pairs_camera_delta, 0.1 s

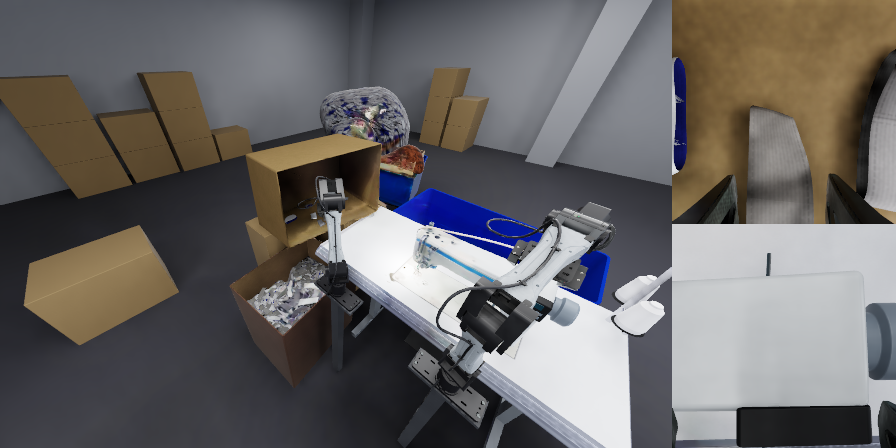R 556 131 627, 35 49 80, 71 42 -57, 98. L -58 -53 1325, -5 42 91, 99 -8 10, 45. Camera 792, 0 -80 -60

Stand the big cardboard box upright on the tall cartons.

R: position x=+0 y=+0 z=+0 | L: position x=+1 y=-2 z=-6 rotation rx=+0.1 ry=+0.1 rz=+0.4 grip=+2
